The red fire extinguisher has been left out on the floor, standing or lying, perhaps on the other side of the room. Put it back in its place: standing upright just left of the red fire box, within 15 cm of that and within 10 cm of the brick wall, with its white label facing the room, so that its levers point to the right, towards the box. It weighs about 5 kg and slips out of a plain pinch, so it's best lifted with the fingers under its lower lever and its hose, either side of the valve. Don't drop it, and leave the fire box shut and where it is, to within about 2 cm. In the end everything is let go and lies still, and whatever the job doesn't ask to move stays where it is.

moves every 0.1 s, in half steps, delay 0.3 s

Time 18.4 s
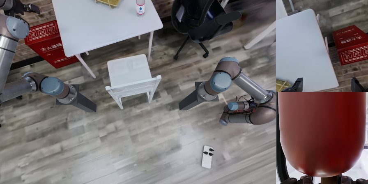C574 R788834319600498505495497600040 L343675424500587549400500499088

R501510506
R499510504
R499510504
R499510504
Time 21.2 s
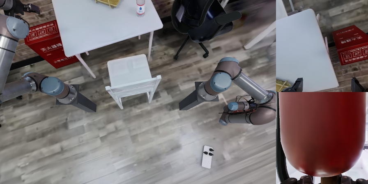C574 R789834317600498504496497600040 L343675424500587549400500499088

R498456449496512497490
R496450449497512495490
R489450440497514495490
R484448431497516495490
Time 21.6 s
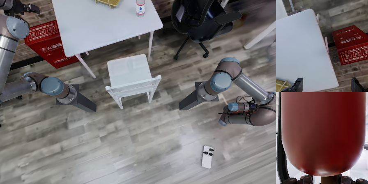C574 R788832311600500499501495600040 L343675424500587549400500499088

R476448419497520495490
R470448408496522497490
R457448396496526497490 L512500498502504500500
R447448385494530497490 L525498496502508500500
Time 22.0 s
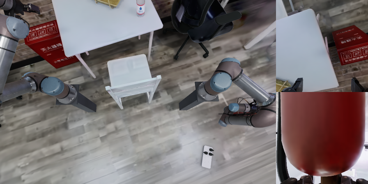C574 R785829303600500492508495600040 L343675424500587549400500499088

R433448372494534497490 L548498491504518499500
R420450364494536497490 L567498488506524499500
R403450354492540497490 L600498481510536498500
R390450346492542499490 L627498475515546496500
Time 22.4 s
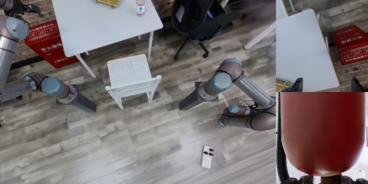C574 R780826292598501482518496598040 L345675424501587549400500501088

R373450337492548499490 L665500465519560495500
R360448331492550499490 L695502453521572493500
R343450324492556499490 L720506441524580491500
R327450320492558499490 L735508431526586490500
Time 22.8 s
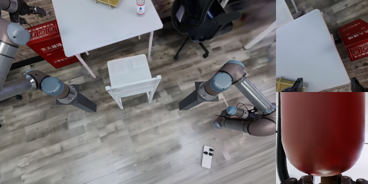C574 R768822275594501466534497594040 L358675422510585553401501516088

R313450322494562499490 L743510418526588486500
R302450326494562497490 L747512408527588484500
R295450335494564497490 L745514396525586482500
R289450344494564497490 L740514387525582482500
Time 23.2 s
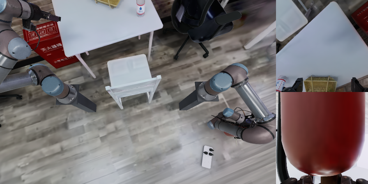C574 R749819254584502445555498584040 L384675415531578554412501548088

R281452355494564499490 L734514374523578479500
R276452363494564499490 L729514365521574479500
R270452374494564499490 L721514350520570477500
R267452383494566499490 L713514340518568476500
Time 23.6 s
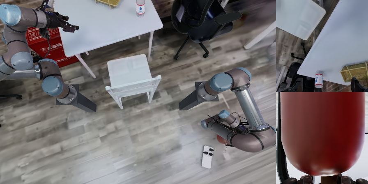C574 R725815234566502425575498566040 L414677403554570547435500576088

R261454397494566499490 L703516327516564476500
R255456406494566499490 L694516317514560476500
R251460419494568499490 L680518305514556476500
R246464429494568501490 L671520296512554476500
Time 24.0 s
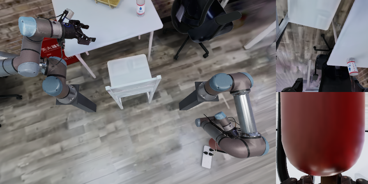C574 R697812219544502410590499544040 L441678386572560534459498591088

R244468443494568501490 L654524285510550475500
R240472452494568501490 L643528277508548475500
R238476466494568501490 L627532268506544475500
R238478478494570501490 L615538263506542475500
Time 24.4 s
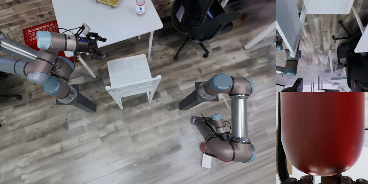C574 R667809209517502401599498517040 L463680363584551518481496598088

R236484492494570501490 L598546258504538474500
R237490502494570501490 L584552254502536474500
R237498514493570503490 L566564253500532474500
R237504525495570503490 L552574253498530473500
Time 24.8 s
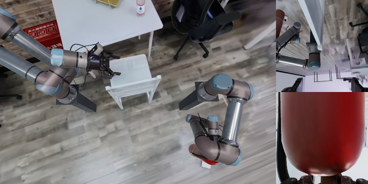C574 R632809205485501401599498485040 L480685331592540501501494600088

R241512537495570503490 L535588260498526473500
R244518548496570501490 L521600271496522475500
R248524561496570501490 L504616288495518477500
R249526569496570501490 L494628303495514477500
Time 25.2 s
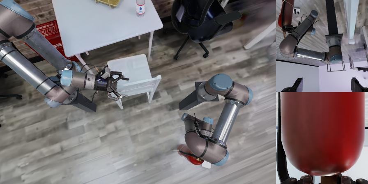C574 R605810207460501408592499460040 L487692305595531491512494599088

R253528582496570501490 L482648327495512479495
R256528590498570502490 L475662346495508481495
R260528599497568504490 L469682374493506483493
R263528607497568504490 L465700396492502485490
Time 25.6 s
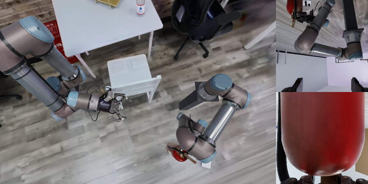C574 R574814214435501424576498435040 L488706280596521483518494598088

R268526616497568504490 L463720427492500485494
R270524625497568504490 L461734453492500487500
R275520634497566504490 L460746484494498489495
R280516640497566504490 L460752508493498491500
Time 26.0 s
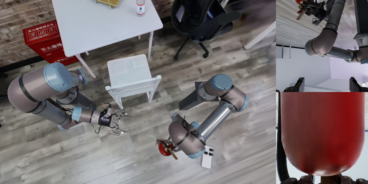C574 R542820227415501448552499415040 L485731263597513481520495598080

R288512646497564504490 L461756532495498493500
R295508651497564504490 L464756551495498493500
R312510645497558504490 L466752566495498493500
R327510639497554504490 L468750576497500495500
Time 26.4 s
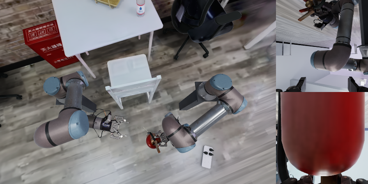C574 R519824241405501470530499405040 L481757262598508481519497598077

R354516621497544506490 L470742578497502495500
R377522605497538506490 L472736577
R409528581497528504490 L476724567496506497500
R430530562497522504490 L477716555498508498500
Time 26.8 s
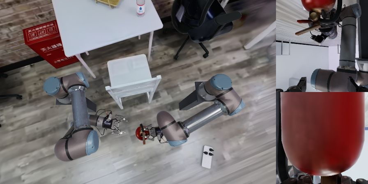C574 R497827258400501494506499400040 L477787269598506481519498598076

R453526541497514504490 L482696538498510500500
R470524526497508504490 L486680522498512500500
R489516519497504504490 L491646507498512500500
R502510514498502502490 L494620497498510500500
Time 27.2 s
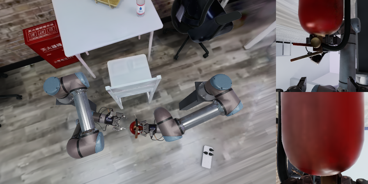C574 R487832268400501505495499400040 L474814276598505479521499598076

R512508512 L497586493500508500500
R520510513500500498490 L499562492
R517510511 L501538494
R513510508 L501522496
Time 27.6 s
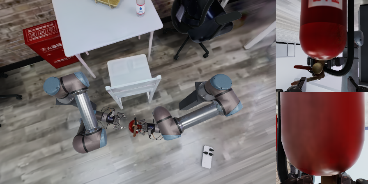C574 R485834270400500507493498400040 L473831277597504474526500597076

R507510505 L500512498
R506508503 L500506500
R504508503
R502508502
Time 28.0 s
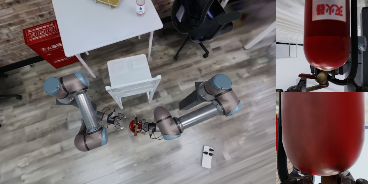C574 R487834271400500507493498400040 L473835276596504473527500596076

R502508502
R502508502
R502508502
R502508502
R502508502
R502508502
R502508502
R502508502
R502510500502502498534
R502510498505502497534
R502512498505502497534
R503512496505500497534
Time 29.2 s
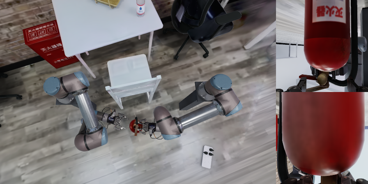C574 R487835271400500507493498400040 L473836276596504473527500596076

R503514496505500497534
R500500500500500500518
R500500500
hold
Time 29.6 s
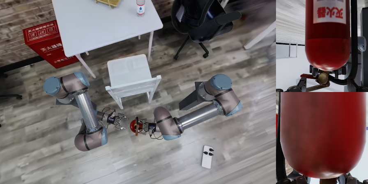C574 R488836271400501508492499400071 L473836276596504473527500596076

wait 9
R520500499500496498500
R541500496500492498500
R580500496500484498500
R610498495500478500500
R634500498500474500500
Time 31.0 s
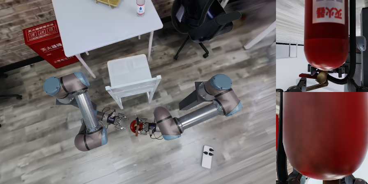C574 R489836271400501507493499400074 L473836276596504473527500596076

R646500500500470500500
R633500504500474500500
R616498506500478500500
R580498504500484500500
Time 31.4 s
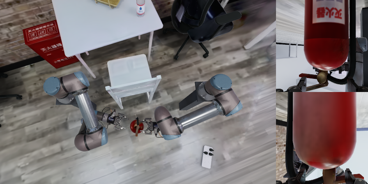C574 R502836271400501498502499400074 L473836276596504473527500596076

R552498504502490500500
R528500502
R514500500
R506500501
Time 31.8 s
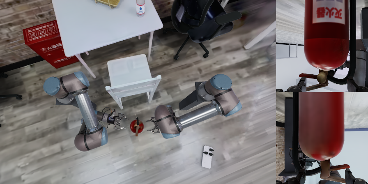C574 R515835271401501489511499401074 L473836276596504473527500596076

hold
hold
hold
hold
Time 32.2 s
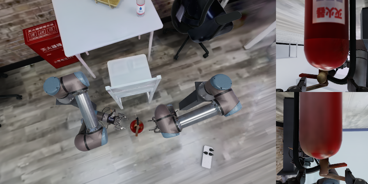C574 R516835271401501488512499401074 L473836276596504473527500596076

hold
L517500495500496500500
L536500491500492500500
L564498479500478500500
L586494469500466500500
L602494467500466500500
L610494468500468500500
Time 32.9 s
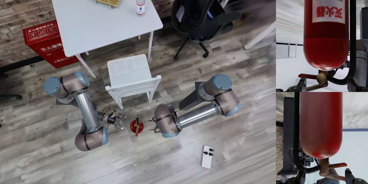C574 R516835271401501488512500401074 L476836275597504475525500597076

L605496476500478500500
L596498482500486500500
L583500488500492500500
L572502491
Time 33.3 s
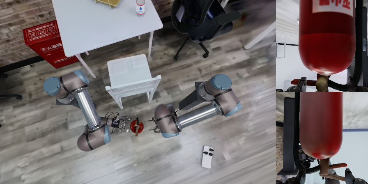C574 R516835272401501488512500401074 L488835271599504489511500599076

L552502494
L533500497
L518500499
L508500499
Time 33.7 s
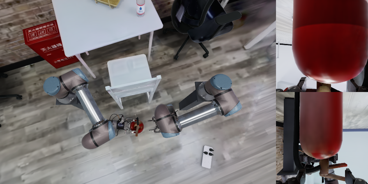C574 R516835272401501488512500401074 L498835270600504492508500600076

L504500499
hold
hold
hold
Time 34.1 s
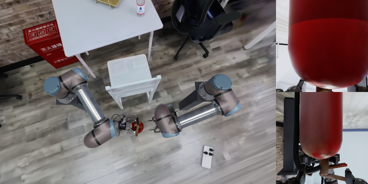C574 R516835272401501488512500401074 L499835270600504492508500600076

hold
L500496500
L500494500
L500494500500500500460
L500494502500500500460
L500494500500500500460
L500494500
L500496500498500498460
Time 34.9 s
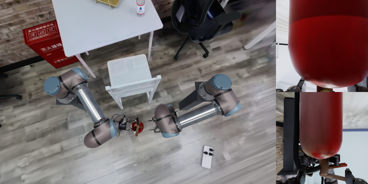C574 R516835272401501488512500401074 L500835269600504492508500600076

L500496500498500498460
L500496500498500498460
L498496500498500498460
L498496502498500500460
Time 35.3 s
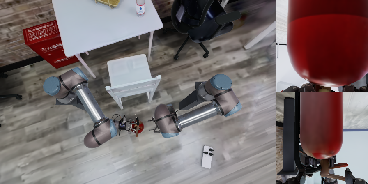C574 R516835272401501488512500401074 L500834269600504492508500600043

L498496502
hold
hold
hold
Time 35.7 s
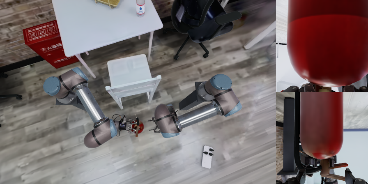C574 R516835272401501488512500401074 L500834269600504492508500600042

hold
L500496498
L500496498
L500496498
L495496491498502498490
L490496484498504498490
L486492476498506498490
L481488469496508497490
L500500500500500500490
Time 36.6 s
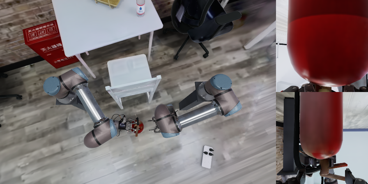C574 R516835272401501488512500401074 L499834269600504492508500600042

hold
L503504507
L503504507
L503502505
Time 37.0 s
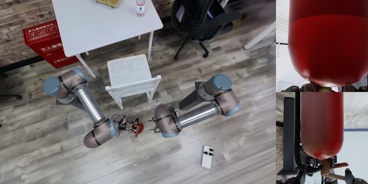C574 R516835272401501488512500401074 L500834269600504491509500600041

L503502505
L501502504
L499502504
L499502504
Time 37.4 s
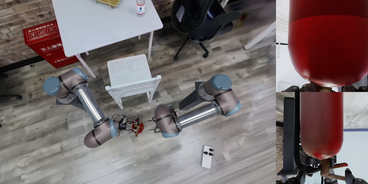C574 R516835272401501488512500401074 L500835269600504491509500600041

L499502504
hold
hold
hold
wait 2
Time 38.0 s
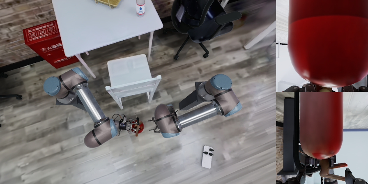C574 R516835272401501488512500401074 L500835270600504491509500600040

hold
L498500498
L499500496
L497498495
L495498493
L497498493
L495498491500500498490
L495498491
L496496489
L496496489
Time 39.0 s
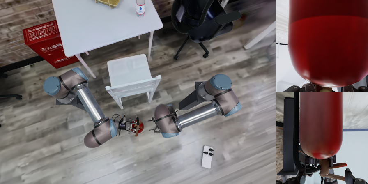C574 R516835272401501488512500401074 L500835270600504492508500600040

L494496489500502498490
L494496489
L496496489
L497496491
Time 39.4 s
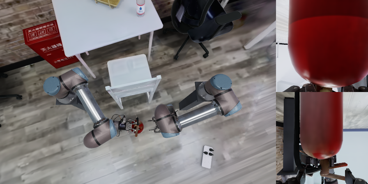C574 R516835272401501488512500401074 L499835269600504492508499600040

L497496491
L499496494
L499496494
L499496494
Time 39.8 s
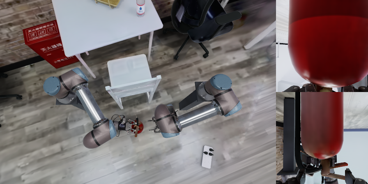C574 R516835272401501488512500401074 L498834268600503491509499600040

L499496496
L501496496
hold
hold
L500500500
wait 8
L500498500
L502498500
hold
hold
hold
hold
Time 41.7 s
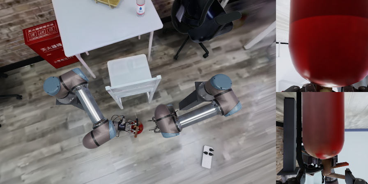C574 R516835272401501488512500401074 L498834267600503491509499600040

L497496491502502498490
L492494487503504496490
L486490476503506494490
L480486471503508492490
L475480466501510494490
L473476466503510496490
L468472461502512498490
L463468454500514500490
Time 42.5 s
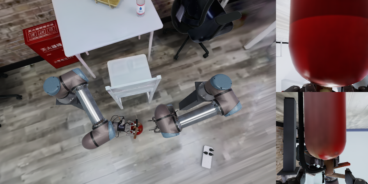C574 R516835272401501488512500401074 L497833264599501488512498599040

L449464438500518500490
L437464424498522500490
L415466406498530500490
L395466391498536500490
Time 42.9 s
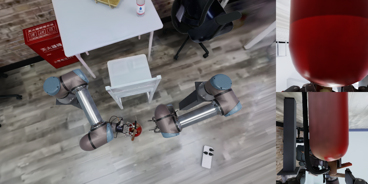C574 R516835272401501488512500401074 L492830260599501483517496598040

L368466373498544502490
L346468359498550502490
L315472348497558504490
L288476340497564504490
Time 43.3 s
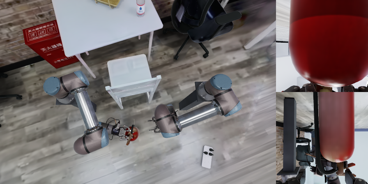C574 R516835272401501488512500401074 L482827248596501471529496596040

L259482340497570506490
L237486342495576505490
L217492355495580505490
L202496369497582504490
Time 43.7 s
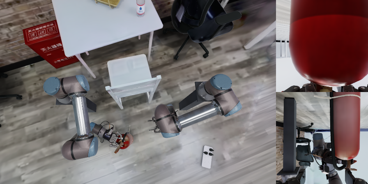C574 R516835272401501488512500401074 L456824227583503445555498583040

L191498390497582504490
L184498407498584502490
L179498431498584502490
L174498448500584500490
